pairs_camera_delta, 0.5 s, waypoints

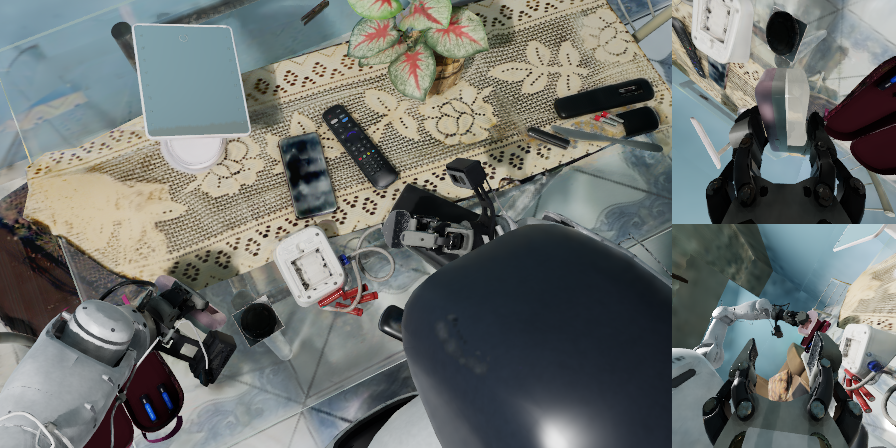R 89 12 1035, -96 -9 -28, -26 -17 95, 73. L -235 137 1074, 26 -5 97, -52 84 18, 55. Camera 1200, 0 -33 -94

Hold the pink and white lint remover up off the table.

R: position x=-27 y=+37 z=-12 rotation rx=-44.2 ry=-10.0 rz=-11.4 grip=+1 | L: position x=+14 y=-2 z=-28 rotation rx=+16.3 ry=+10.1 rz=-24.6 grip=-40
